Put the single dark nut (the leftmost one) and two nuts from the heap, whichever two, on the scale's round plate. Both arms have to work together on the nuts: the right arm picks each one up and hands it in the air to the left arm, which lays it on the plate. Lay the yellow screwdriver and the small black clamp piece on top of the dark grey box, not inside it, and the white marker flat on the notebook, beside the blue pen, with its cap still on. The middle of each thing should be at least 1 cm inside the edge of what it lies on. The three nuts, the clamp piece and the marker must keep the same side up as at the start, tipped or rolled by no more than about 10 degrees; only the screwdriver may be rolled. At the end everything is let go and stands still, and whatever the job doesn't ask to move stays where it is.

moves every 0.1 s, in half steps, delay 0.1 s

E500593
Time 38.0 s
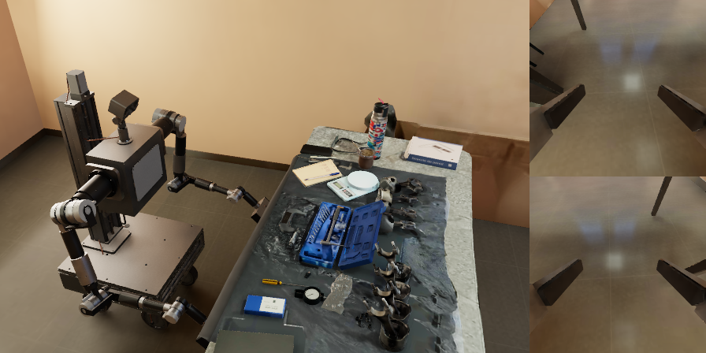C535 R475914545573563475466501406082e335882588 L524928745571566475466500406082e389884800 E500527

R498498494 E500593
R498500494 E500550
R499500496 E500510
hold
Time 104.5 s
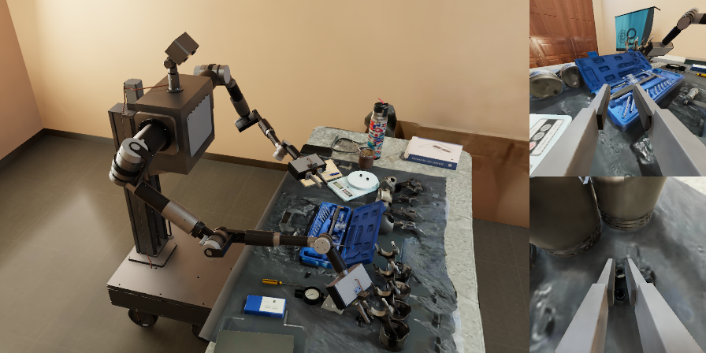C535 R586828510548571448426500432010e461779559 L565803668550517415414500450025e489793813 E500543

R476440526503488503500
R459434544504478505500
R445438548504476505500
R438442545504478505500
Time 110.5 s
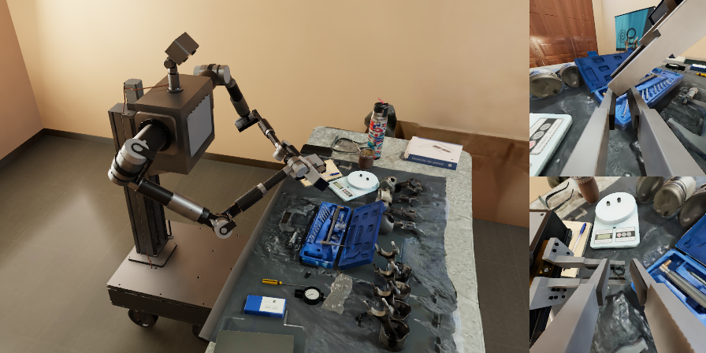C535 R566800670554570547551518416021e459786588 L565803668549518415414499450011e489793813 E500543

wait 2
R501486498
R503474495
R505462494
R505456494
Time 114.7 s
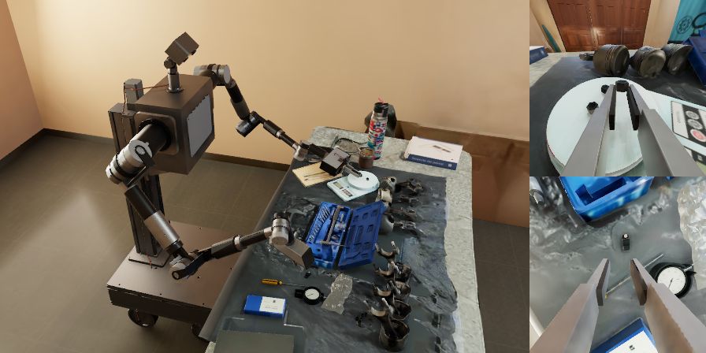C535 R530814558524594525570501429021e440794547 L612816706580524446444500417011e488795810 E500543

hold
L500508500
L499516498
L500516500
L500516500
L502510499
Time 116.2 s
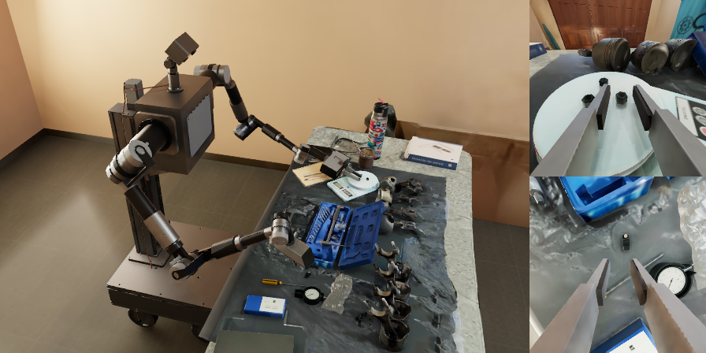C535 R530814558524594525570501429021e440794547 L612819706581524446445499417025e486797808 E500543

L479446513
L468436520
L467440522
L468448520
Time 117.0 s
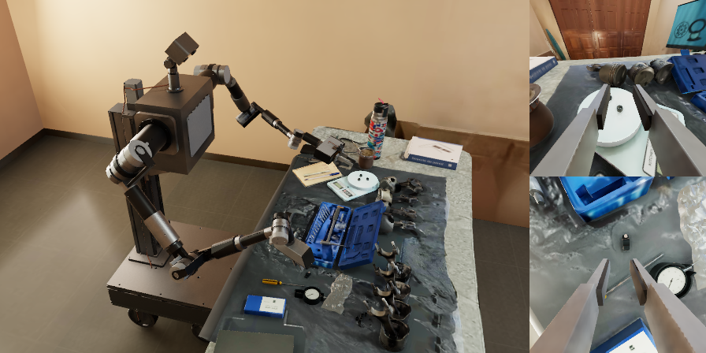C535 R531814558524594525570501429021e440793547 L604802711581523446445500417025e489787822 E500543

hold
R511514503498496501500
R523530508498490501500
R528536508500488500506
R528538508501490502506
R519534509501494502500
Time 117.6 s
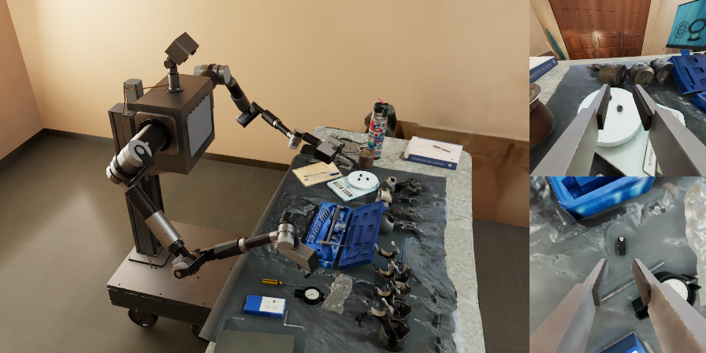C535 R536821559522594526575501434027e441793548 L604802711581524446445500417025e489787822 E500543

R513528509
R509524508
R505524509
R504520507
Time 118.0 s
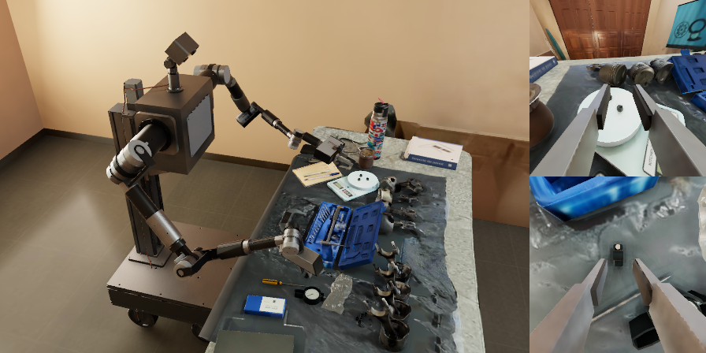C535 R538826561522594526576500435027e442793549 L604802711581524446445500417025e489787822 E500543

R503516503
R501508502500498500480
R499502502500500500480
R500498500500500500494
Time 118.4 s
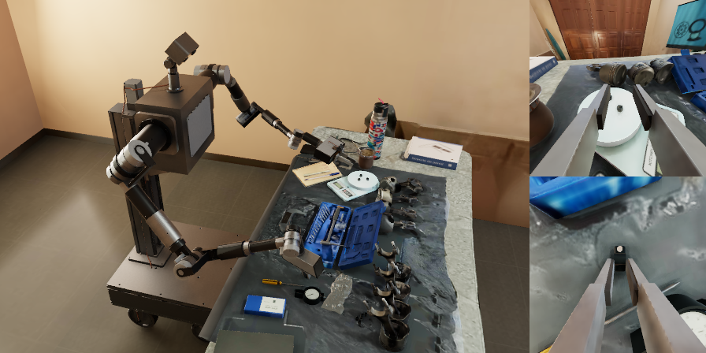C535 R538828561522594526576500435011e441794550 L604802711581524446445500417025e489787822 E500543

hold
hold
hold
R496480495
R491462490
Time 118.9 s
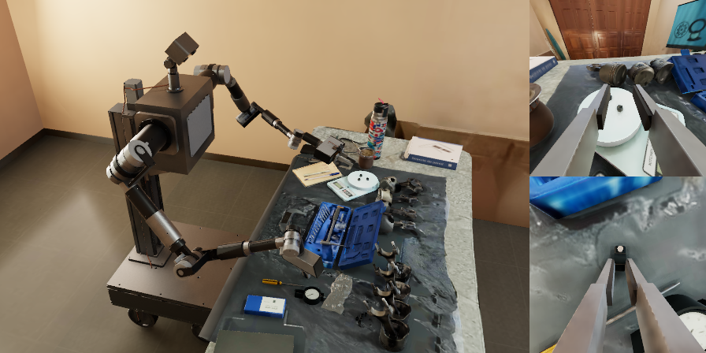C535 R538827561521594527577501436011e442793549 L604802711581524446445500417025e489787822 E500543

R485442477
R481428466
R485430463
R486438467
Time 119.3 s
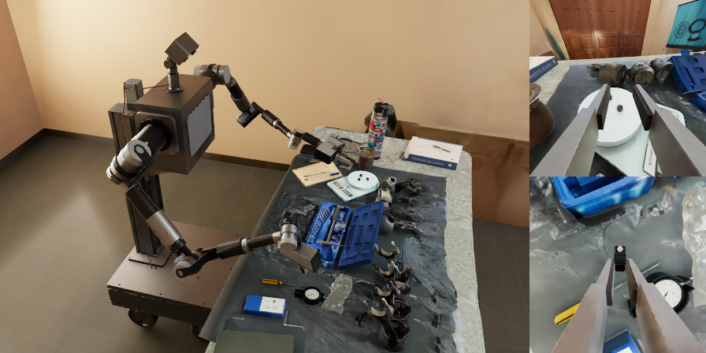C535 R534814556521594527577501436011e443790546 L604802711581524446445500417025e489787822 E500543

R492464479
R500488492
hold
hold
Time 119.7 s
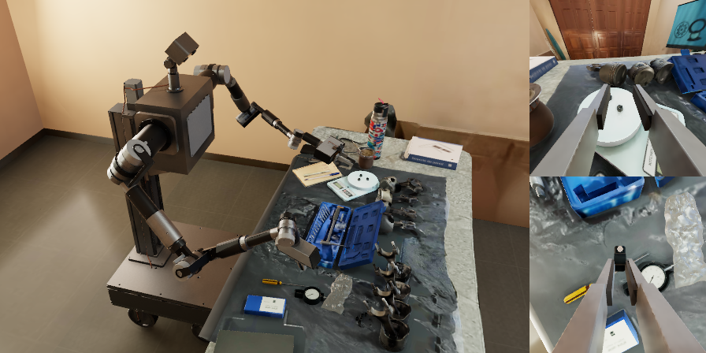C535 R533810553522594526577500436011e444788543 L604802711581524446445500417025e489787822 E500543

R497500482500506500490e495502497
R489502434502518499490e482506489
R473506374503536497490e465510475
R450510323503550497490e448514465
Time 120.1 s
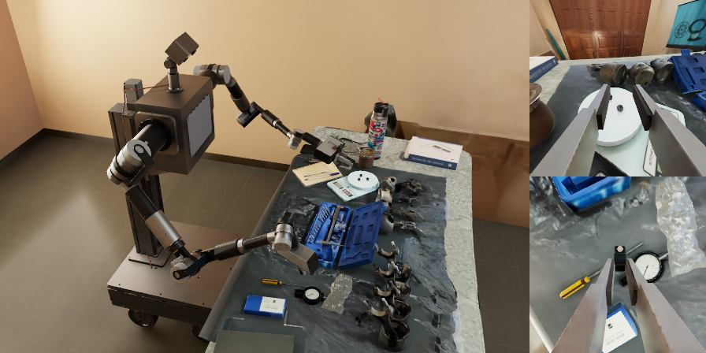C535 R531810540526593525567501426011e440789540 L604802711581524446445500417025e488787822 E500543

R419516288502558501504e440512459
R394514275501562502500e435508457
R378510284498560501490e433506457
R373508312499554502490e439504462
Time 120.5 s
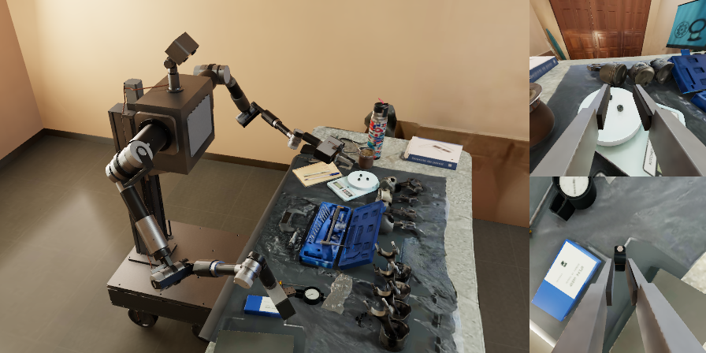C535 R514813500533593514535502406011e430791534 L604802711581524446445500417025e488787822 E500543

R388504356499542502490e452500471
R429502415500526500490e470500482
R472502469500510500490e486500494
R492500494
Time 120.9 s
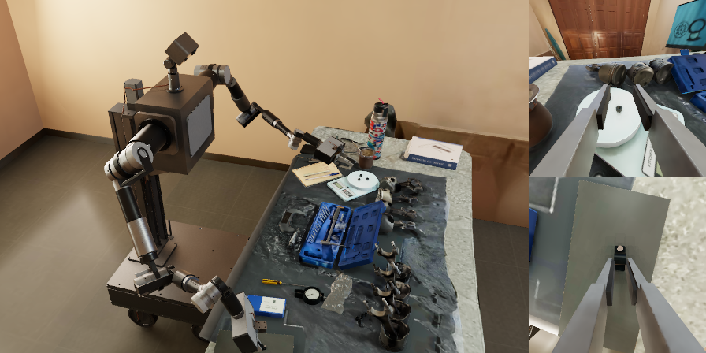C535 R494814474534594504508501400011e421792528 L604802710581524446444500417025e489787822 E500543

hold
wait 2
R503510491
R507522483
R504522486
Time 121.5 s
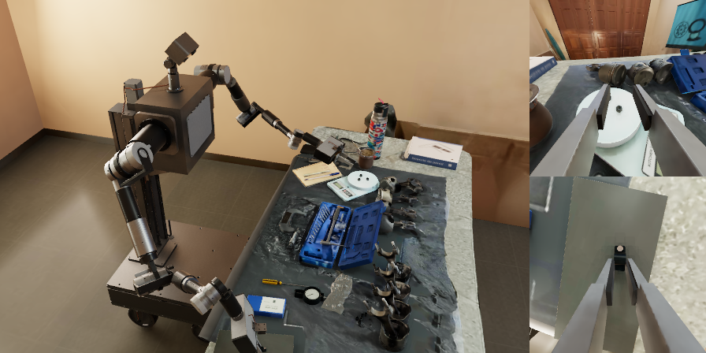C535 R495815473534594504508501400011e420792528 L604802710581524446444500417025e489787822 E500543

R502516493
R501512496
R499510498
R500504500500500500514
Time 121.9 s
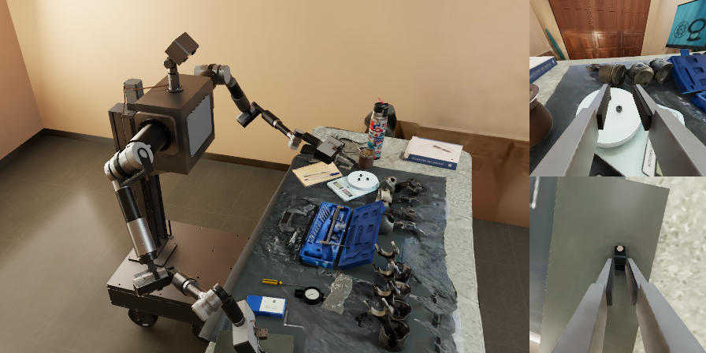C535 R496818471534594504508501400011e420792528 L604802710581524446444500417025e489787822 E500543

R500500500500500500514
R500500500500500500506
hold
hold
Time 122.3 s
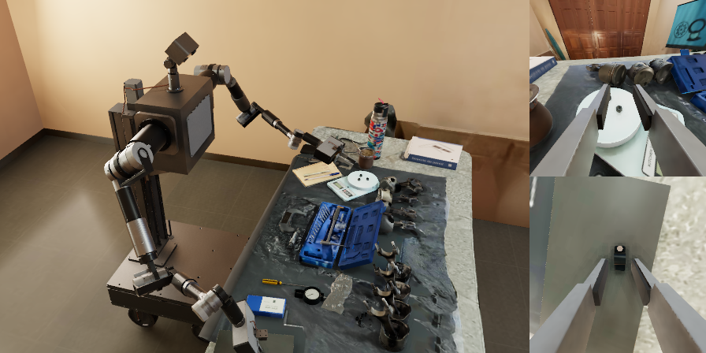C535 R495819471534594504508501400025e420792527 L604802710581524446444500417025e489787822 E500543

hold
R493474504
R485448507
R487434521499500498509
R492428536499502498509
R498458521
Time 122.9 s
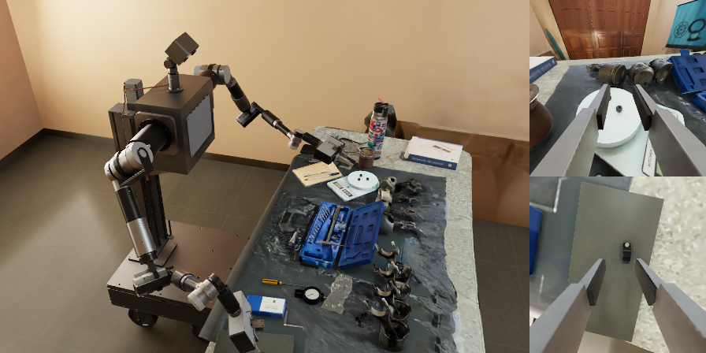C535 R492807476534594504508501400033e421791527 L604802710581524446444500417025e489787822 E500543

R501488504
hold
hold
R504500505e502498499
R511500517501502502500e503500503
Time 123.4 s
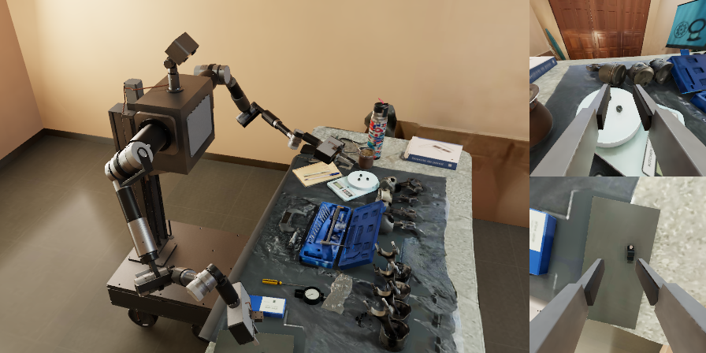C535 R493805477535594503508501400033e422790527 L604802710581524446444500417025e489787822 E500543

R521500535499504504500e504504505
R529502556500506506500e503506510
R534504573500508506500e502510514
R539506588500508506500e503512516
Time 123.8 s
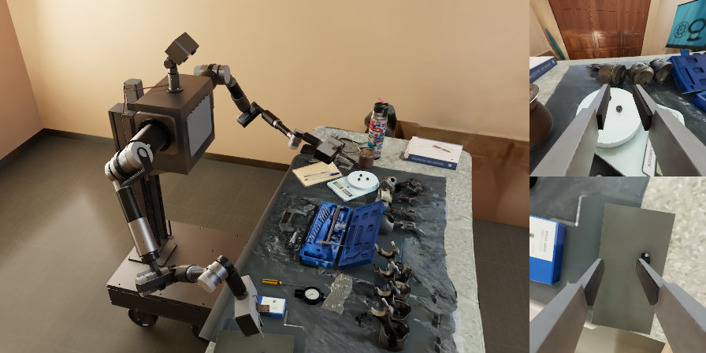C535 R498806487531595502502501400033e422792528 L604802710581524446444500417025e489787822 E500543

R539510603500508506500e503512518
R536516614500510506500e501514518
R531520624500510508500e501514518
R523524631498508509500e501512518
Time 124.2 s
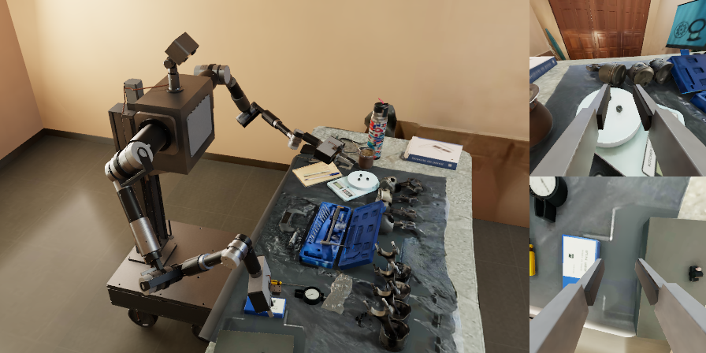C535 R506809511526597500493502400033e423794532 L604802710581524446444500417025e489787822 E500543

R512526632498508507500e499514519
R504530630500506506500e499512517
R495530623500506506500e500510515
R490528612500506506500e500510515
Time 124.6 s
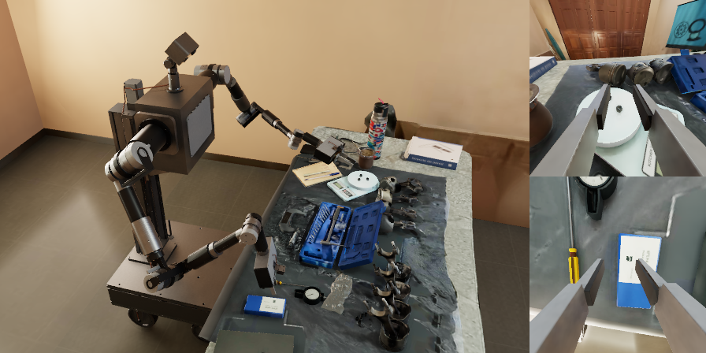C535 R507814535522598498487501401033e423797535 L604802710581524446444500417025e489787822 E500543

R485526596500504506500e500508513
R484522580501502504500e498506509
R486516558501502502500e498504507
R489510533e499502504
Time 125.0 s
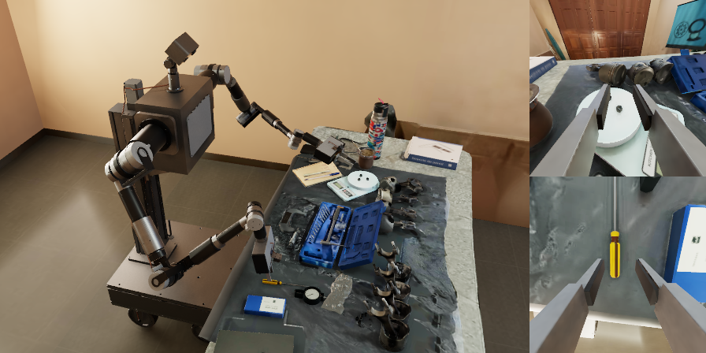C535 R504819554518598497483500401033e423798537 L604802710581524446444500417025e489787822 E500543

R495504512e501500502
hold
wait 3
R508510491501500502500
R514520483501498502500
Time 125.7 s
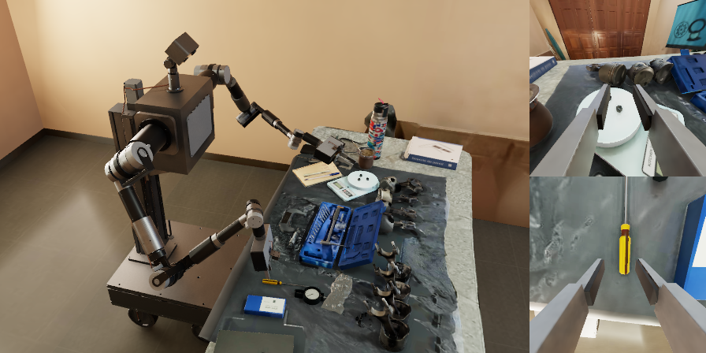C535 R504821556517598498483501401033e422799538 L604802710581524446444500417025e489787822 E500543

R511524488
R507524494
R503522497
R501520498
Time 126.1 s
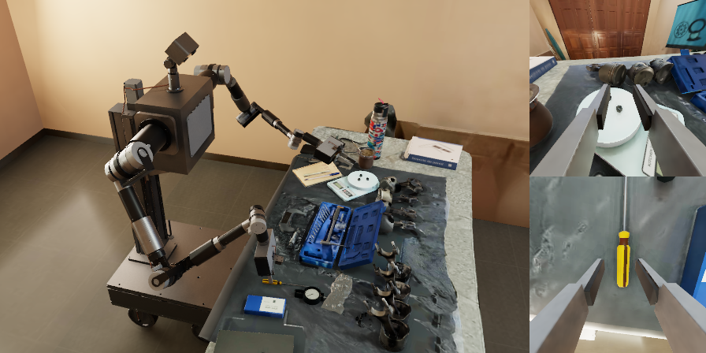C535 R506825555517598498484501401033e421799538 L604802710581524446444500417025e489787822 E500543

R502518499
R502514499
R500508500499500502474
R500502500500500500474
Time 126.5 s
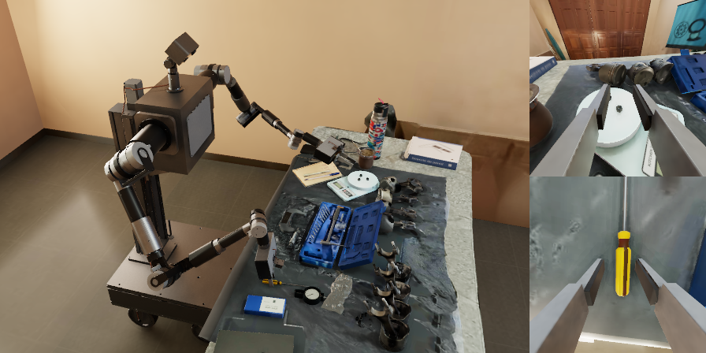C535 R507828554517599498484501401024e420800538 L604802710581524446444500417025e489787822 E500543

R500500500500500500493
R499500498500500500495
R500498500500500500495
R500498500500500500495
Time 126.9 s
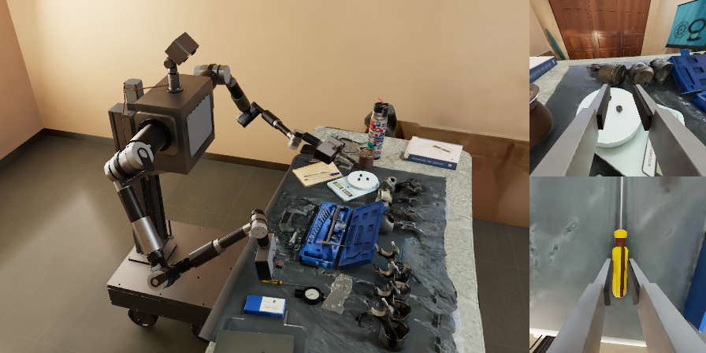C535 R506829554517599498484500401013e421799538 L604802710581524446444500417025e489787822 E500543

R498478501
R492456500
R491428490
R488412481
R491414476
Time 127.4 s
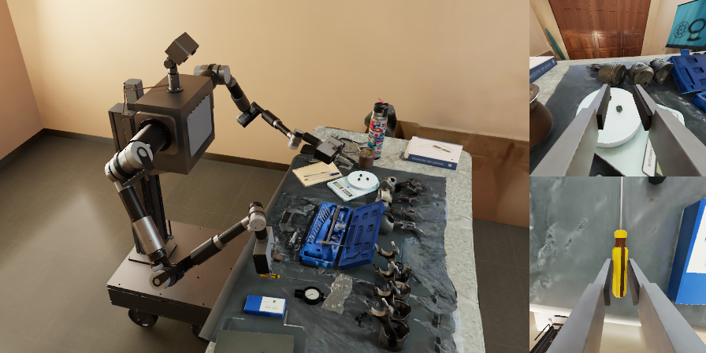C535 R504818553516599498484500401013e424797536 L604802710581524446444500417025e489787822 E500543

R491424478
R497458489
R501486496
hold
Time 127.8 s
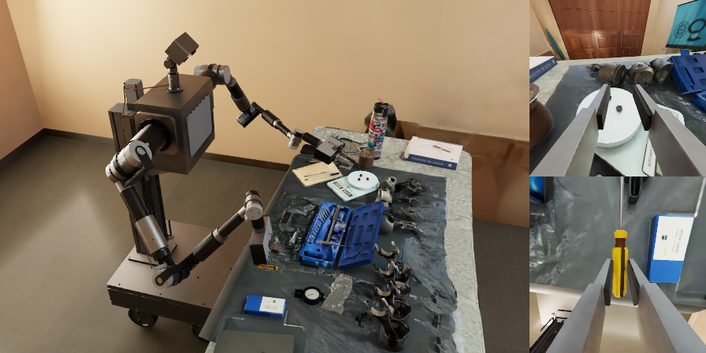C535 R502806550516599498484500401013e428793533 L604802710581524446444500417025e489787822 E500543

hold
R500500494e499500498
R499502475e493502496
R495502449502498499490e484504494
R492504423e474504491
